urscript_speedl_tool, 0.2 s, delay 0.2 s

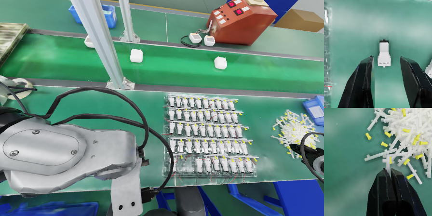R 506 345 32, 34 75 57, 85 1 -52, 3. L -57 324 -14, 0 99 -11, -98 -2 -18, 29. Camera 377, 6 89 45, 100 -7 0

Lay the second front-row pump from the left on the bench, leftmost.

speedl(in_tool([0.002, 0.000, 0.001, 0.00, -0.01, -0.01]), a=5) # right
rq_move(255) # right
speedl(in_tool([0.001, -0.002, 0.000, 0.00, 0.00, 0.00]), a=5) # left
rq_move(159) # left
